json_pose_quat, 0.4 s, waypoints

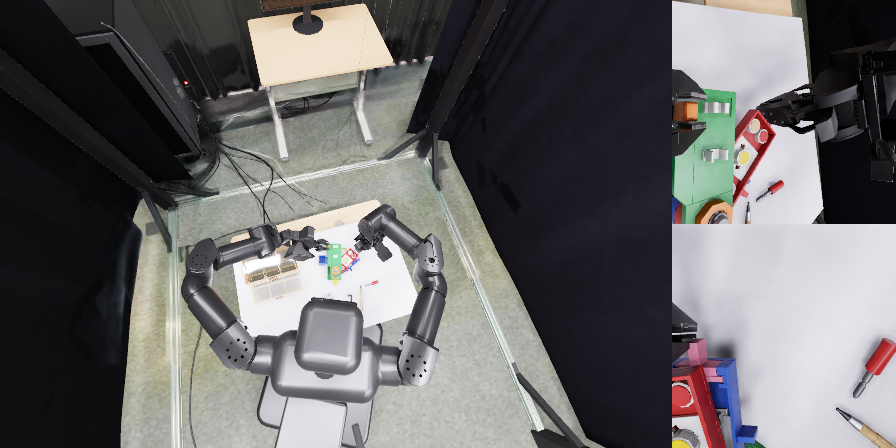R 449 -104 76, -14 21 -97, -67 70 25, 0. L 435 47 129, 8 -84 -54, -100 -9 0, 16. Camera 66 -6 1294, 38 2 -92, 8 -100 2
{"right": {"position": [0.449, -0.104, 0.076], "rotation": [0.026, 0.369, -0.920, -0.126], "gripper": 0.000}, "left": {"position": [0.435, 0.047, 0.129], "rotation": [0.323, 0.648, -0.591, 0.355], "gripper": 0.016}}

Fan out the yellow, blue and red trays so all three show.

{"right": {"position": [0.438, -0.113, 0.100], "rotation": [0.019, 0.311, -0.940, -0.138]}, "left": {"rotation": [0.324, 0.648, -0.592, 0.355], "gripper": 0.000}}
